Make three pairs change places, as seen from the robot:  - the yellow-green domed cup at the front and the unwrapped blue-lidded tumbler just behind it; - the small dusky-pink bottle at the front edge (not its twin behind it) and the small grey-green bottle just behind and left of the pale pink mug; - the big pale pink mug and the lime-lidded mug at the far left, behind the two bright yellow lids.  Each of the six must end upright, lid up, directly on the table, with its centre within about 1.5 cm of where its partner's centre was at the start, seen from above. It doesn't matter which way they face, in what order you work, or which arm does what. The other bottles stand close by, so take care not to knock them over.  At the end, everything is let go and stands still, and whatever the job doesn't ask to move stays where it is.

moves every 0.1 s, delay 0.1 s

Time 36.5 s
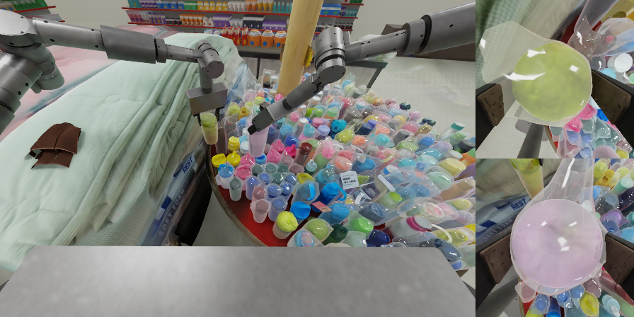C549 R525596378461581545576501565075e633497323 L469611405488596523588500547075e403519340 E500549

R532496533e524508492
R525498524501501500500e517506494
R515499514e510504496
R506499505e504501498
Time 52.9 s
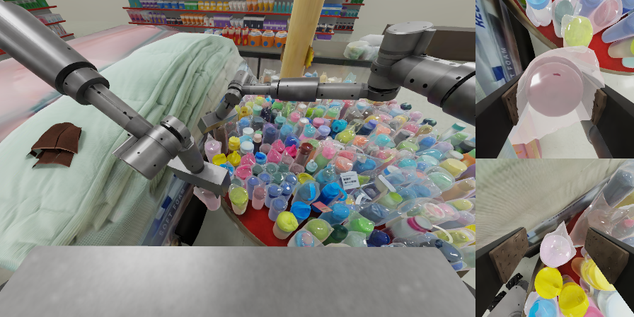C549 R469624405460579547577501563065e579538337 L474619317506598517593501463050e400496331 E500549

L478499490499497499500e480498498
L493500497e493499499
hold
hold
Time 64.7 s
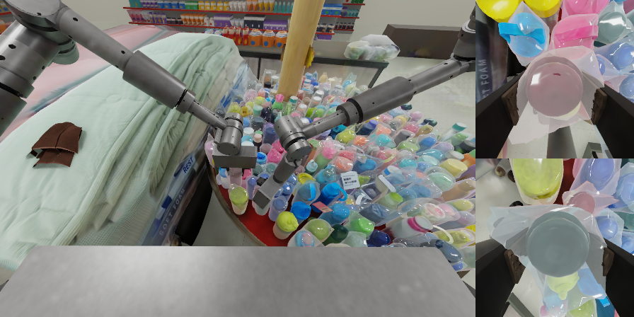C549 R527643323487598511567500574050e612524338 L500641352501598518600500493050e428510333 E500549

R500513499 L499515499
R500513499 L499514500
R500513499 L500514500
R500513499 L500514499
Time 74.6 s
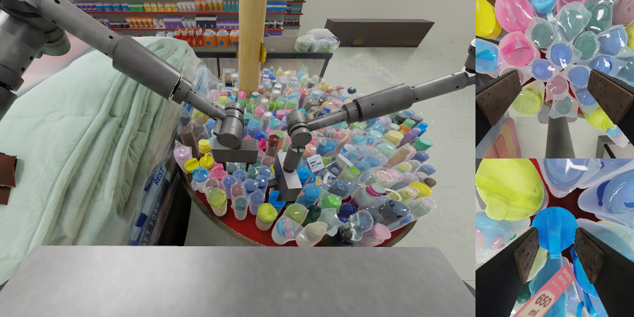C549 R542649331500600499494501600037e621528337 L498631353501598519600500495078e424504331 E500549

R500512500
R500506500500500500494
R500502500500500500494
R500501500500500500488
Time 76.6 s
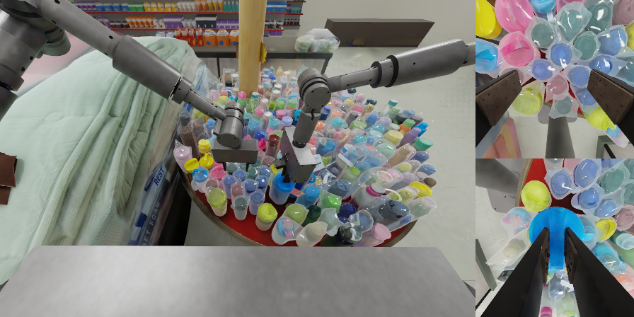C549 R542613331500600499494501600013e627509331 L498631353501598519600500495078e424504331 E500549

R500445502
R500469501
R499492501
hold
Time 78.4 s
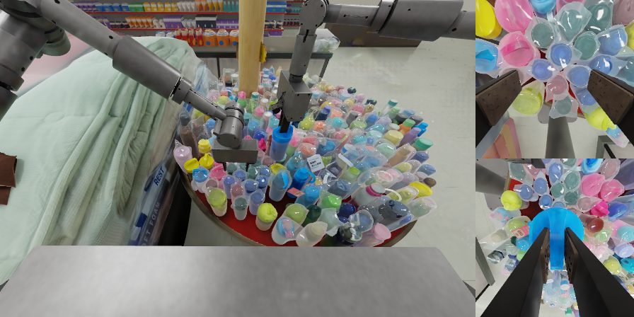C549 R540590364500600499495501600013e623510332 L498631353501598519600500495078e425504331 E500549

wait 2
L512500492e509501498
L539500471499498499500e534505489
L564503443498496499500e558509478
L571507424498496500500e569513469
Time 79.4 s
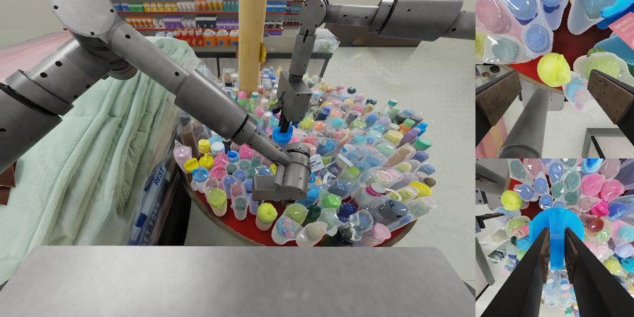C549 R540590364500600499495501600013e623510332 L530635316500599514600500502078e454510317 E500549

hold
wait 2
L499511500e503506500
L497531500e508517500
L497534500e508519499
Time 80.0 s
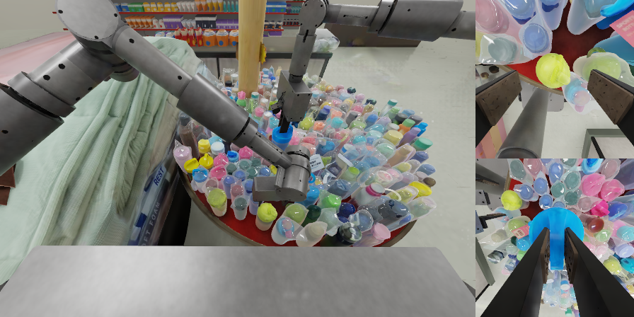C549 R540590364500600499494501600013e623510332 L530641318500599515600499502078e456512317 E500549

L498517499e504510499
L499504499
hold
hold
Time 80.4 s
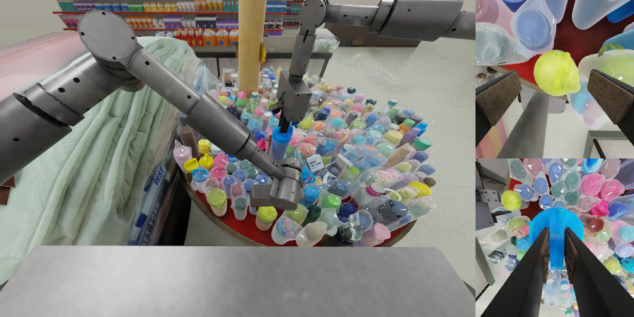C549 R540590364500600499494501600013e623510332 L528646317499599514600501502078e457517317 E500549

hold
L501506500
L502512500
L502514499
L501514499
L501509500
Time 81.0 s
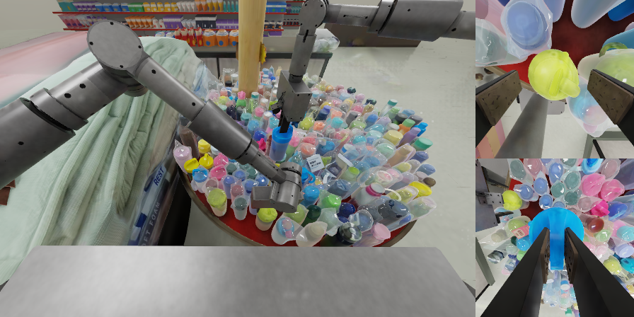C549 R540590364500600499494501600013e623510332 L530650317500599514600500502078e459519316 E500549

L500509499
L500512499
L500513500
L500512500
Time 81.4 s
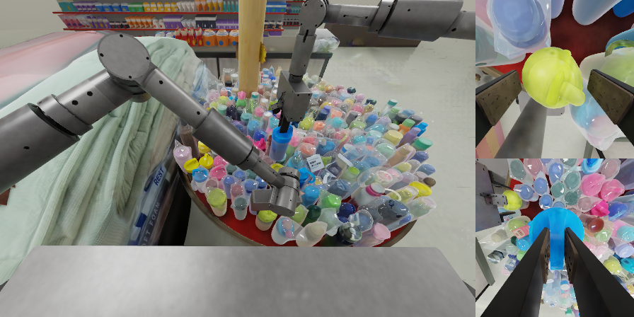C549 R540590364500600499494501600013e623510332 L530655317500599514600500502078e460522316 E500549

L499511500
L499510499
L500509499
L500506500
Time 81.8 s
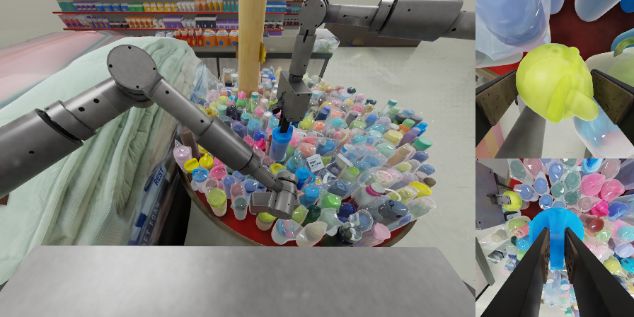C549 R540590364500600499494501600013e623510332 L530659317500599514600500502078e461525315 E500549

L500503500500499501494
L500501500500499501494
L500500500500500500488
L500500500500500500488
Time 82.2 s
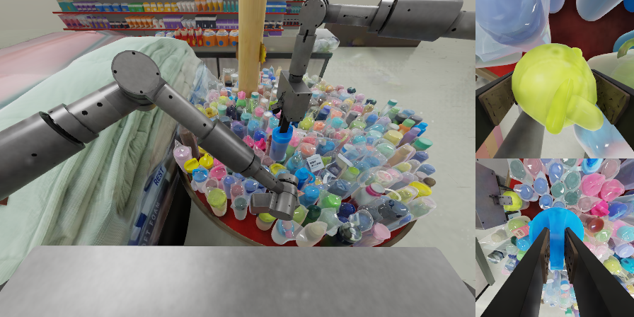C549 R540590364500600499494501600013e623510332 L530660317499599515600501503073e462526315 E500549

L500500500500500500488
L500500500500500500494
L500500500500500500494
L500488500500500500494
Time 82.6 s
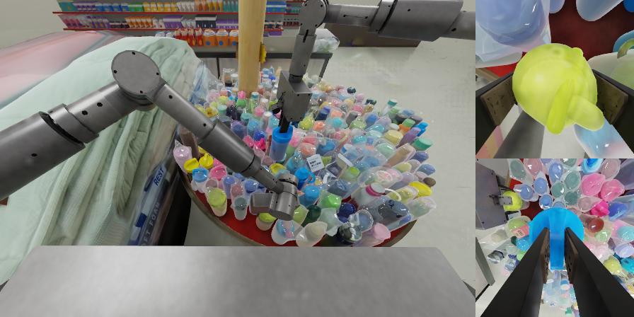C549 R540590364500600499494501600013e623510332 L530660317499599515600501503072e461525315 E500549

L500475500500500500504
L501480501
L501491501
L500497500
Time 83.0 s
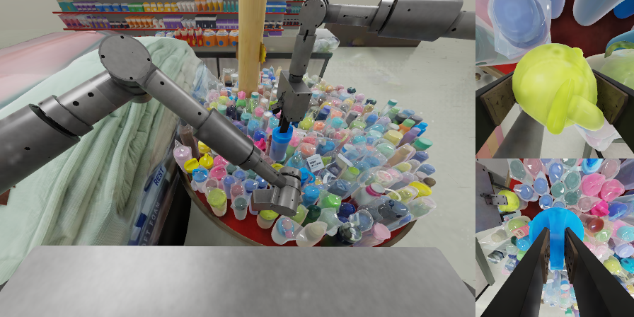C549 R540590364500600499494501600013e623510332 L530653317499599515600501504072e460522316 E500549

hold
hold
hold
L505500504500502500500
L510500507500503500500
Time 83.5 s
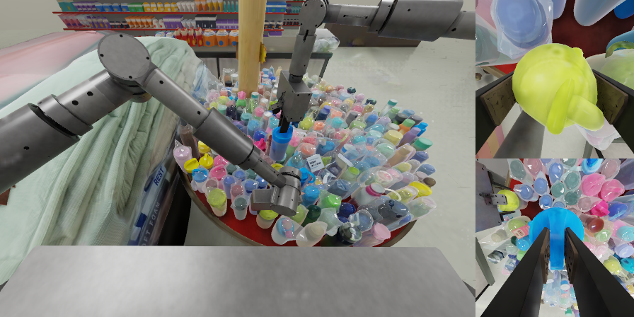C549 R540590364500600499494501600013e623510332 L530653318499599515600501502072e460522316 E500549

L512500507500503500500
L512500506500503500500
L509501505
L508501506500502500500
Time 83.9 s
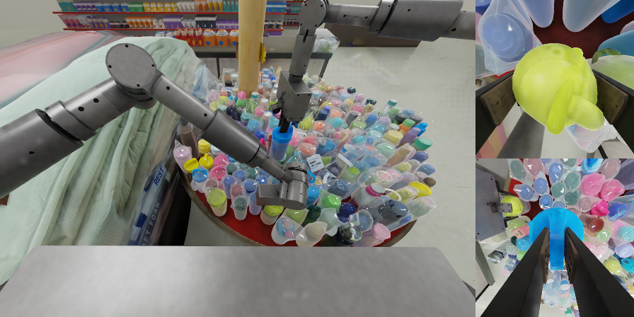C549 R540590364500600499494501600013e623510332 L535652321500599515600501498072e461525315 E500549

L509501508500503500500
L509501510500503500500
L508501510500503500500
L506501506
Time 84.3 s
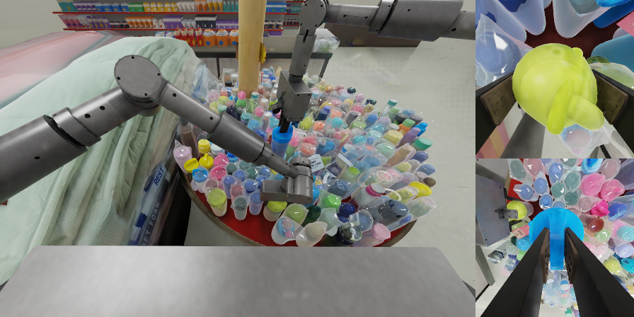C549 R540590364500600499494501600013e623510332 L539652326500599515600501493072e462528315 E500549

L505500507500502500500
L505500511500504500500
L505501512500503500500
L506501512500502500500
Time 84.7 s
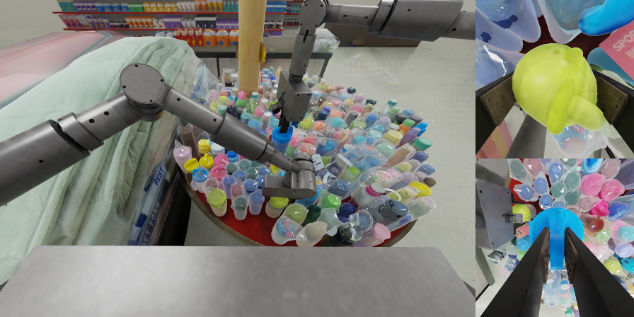C549 R540590364500600499494501600013e623510332 L541652330501599515599501489072e462531315 E500549

L505501509500502500500
L502507504
L500512500
L499514499
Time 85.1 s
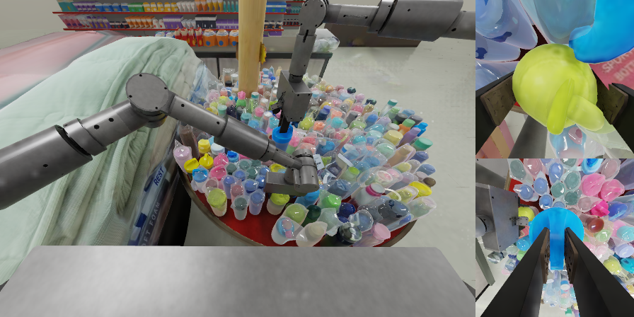C549 R540590364500600499494501600013e623510332 L543655332501599515599500487072e463534314 E500549

L500509500
L500509500
L500512499
L500508499500500500514
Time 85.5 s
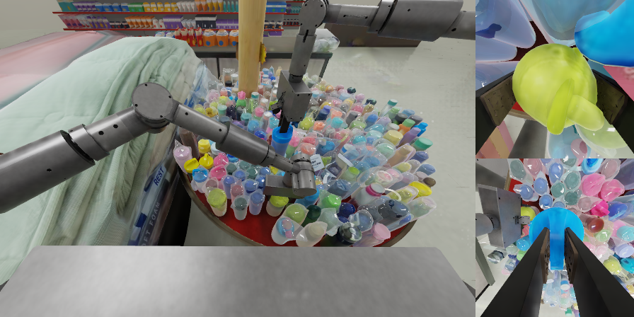C549 R540590364500600499494501600013e623510332 L543659332501599515599501488072e464537314 E500549

L500503499500500500507
hold
hold
hold
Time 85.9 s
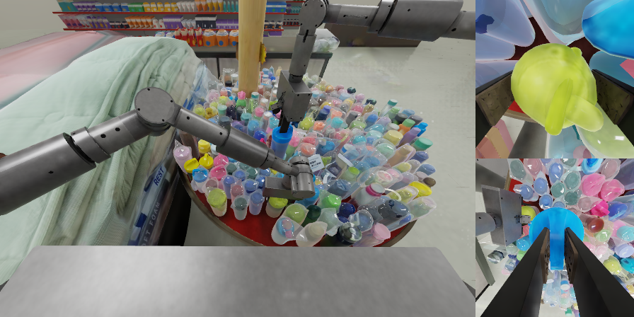C549 R540590364500600499494501600013e623510332 L543660331501599515599501488078e464537314 E500549

hold
L500495501
L500490500
L500481500
L500473501
L500461501
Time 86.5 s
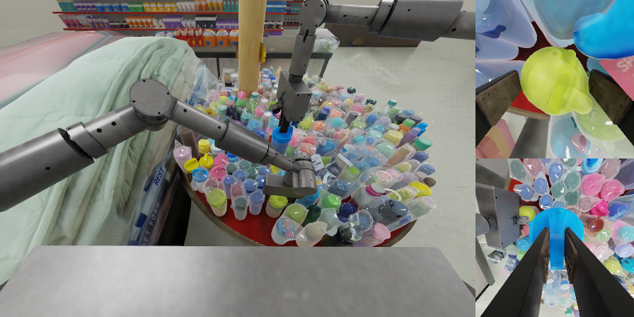C549 R540590364500600499494501600013e623510332 L542653332501599515599501487078e462532314 E500549

L500453500
L501450501
L501450501
L501471501
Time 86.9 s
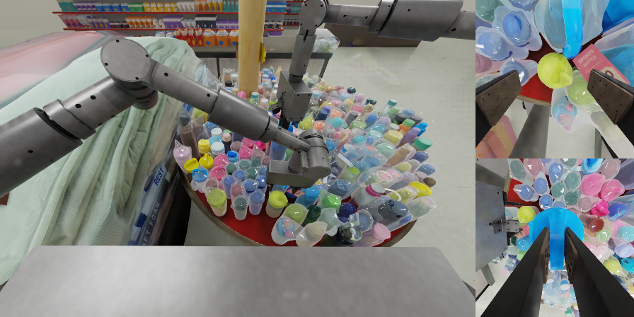C549 R540590364500600499494501600013e623510332 L542632332501599515599501487078e460522316 E500549

L501493501
hold
hold
hold
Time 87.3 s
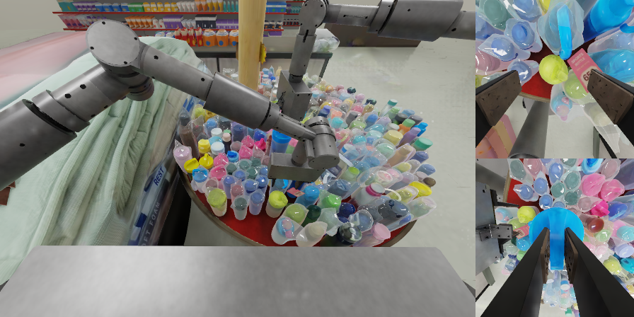C549 R540590364500600499494501600013e623510332 L543629332502599515599500487078e458518317 E500549

hold
L497500500e497499502
L491500499e493496505
L484501497e489492507
L477500496501500501500e485488509
L470500493502499502500e481486511
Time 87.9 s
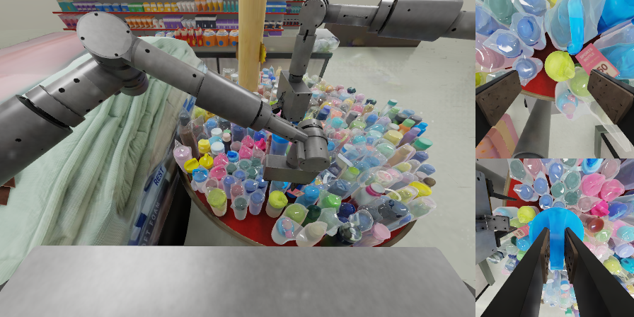C549 R540590364500600499494501600013e623510332 L536630330501599515599501487078e453515319 E500549

L464499490e477484512
L459498487502500500500e472481513
L456497485e470481512
L454497481e470481511
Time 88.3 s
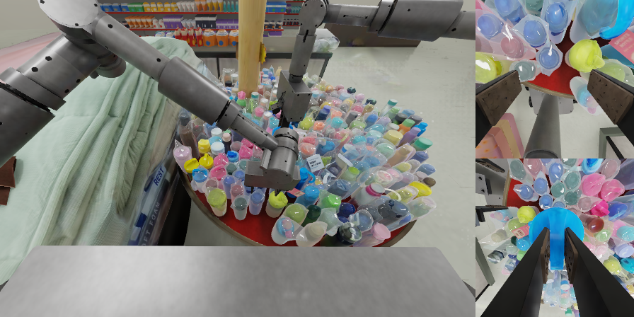C549 R540590364500600499494501600013e623510332 L519630324499598518599503488078e443508324 E500549

L454497478e469482509
L455496476499501499500e470484508
L457496476e470485506
L462496478499500499500e474488504
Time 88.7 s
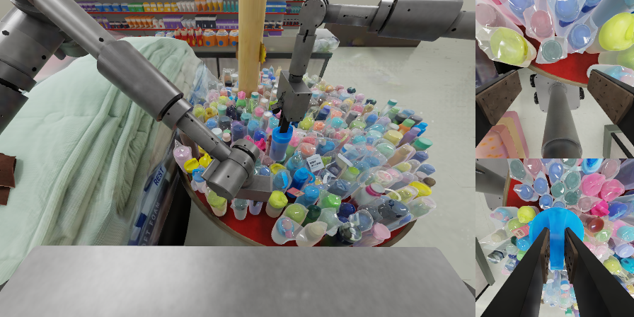C549 R540590364500600499494501600013e623510332 L499629313500599517599502488078e431501328 E500549

L468496480e478490503
L477497485499500499500e483492502
L487498490e490496501
L495499497e496498500
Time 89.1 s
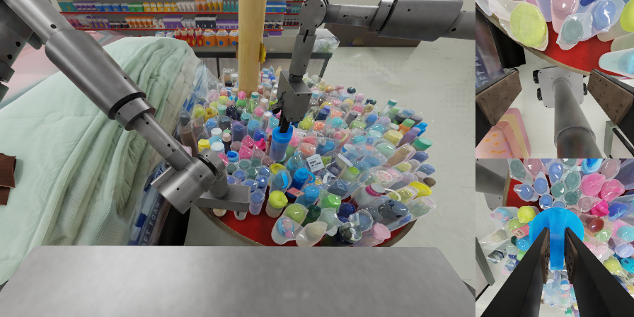C549 R540590364500600499494501600013e623510332 L488628306501599515599501487078e424498329 E500549

hold
hold
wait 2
R497503494e500500500
R490510479e497500501
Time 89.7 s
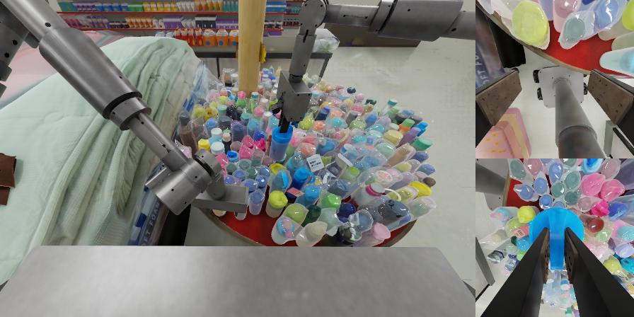C549 R539591363500600499495501600013e622510333 L488628306501599515599501487078e423498329 E500549

R482518460501500499500e492500502
R479523444e489500503
R481526432e488500503
R487526428e488500503
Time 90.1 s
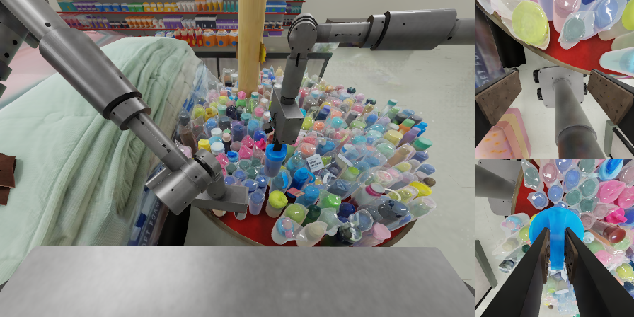C549 R531600341501600500496500600013e619510334 L488628306501599515599500487078e423497329 E500549

R493523432500498501500e489500502
R499517445499498501500e492500501
R501510466e494500501
R501504488e497500500
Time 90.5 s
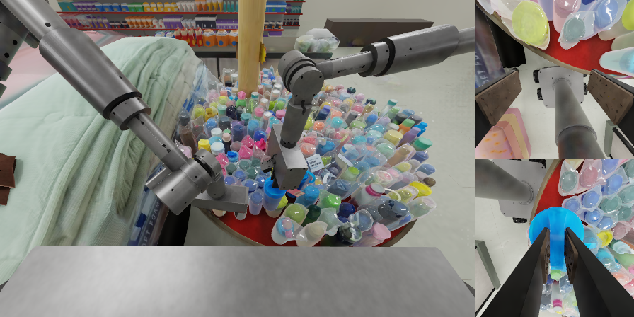C549 R529607316500600499494501600013e615510334 L488628306501599515599500487078e423497329 E500549

hold
hold
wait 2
R500507500
R500512500
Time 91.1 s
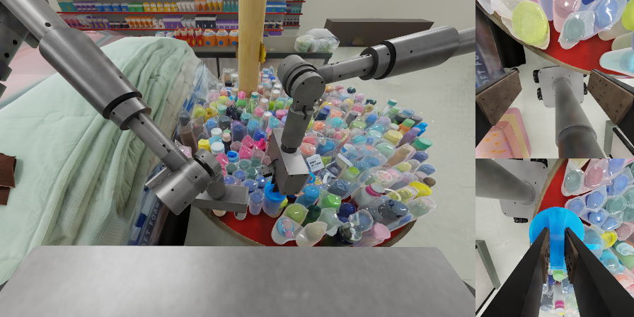C549 R529608316500600500493500600013e614511335 L488628306501599515599500487078e423497329 E500549

R500514500
R500514500
R501514500
R500514500
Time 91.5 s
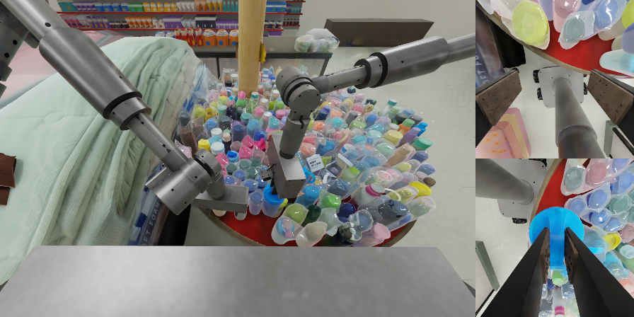C549 R530614316500600499494501600013e614513336 L488628306501599515599500487078e423497329 E500549

R500514500
R500508500
R500509500
R500513500
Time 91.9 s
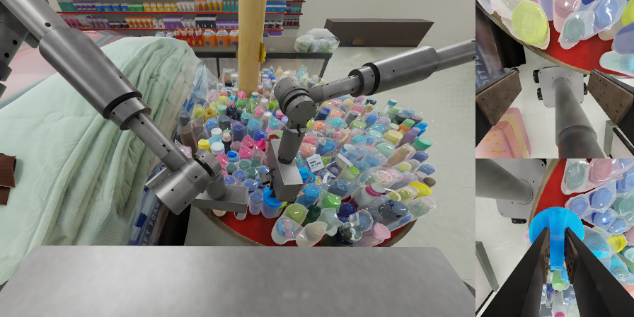C549 R529618317500600500493500600013e613516336 L488628306501599515599500487078e423497329 E500549

R501514500
R501514500
R500514499
R500514499
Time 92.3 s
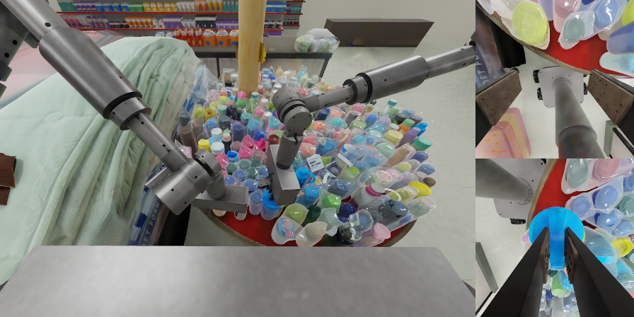C549 R530625317500600499494501600013e612519337 L488628306501599515599500487078e423497329 E500549

R500514500
R500509500
R500508499
R500512500
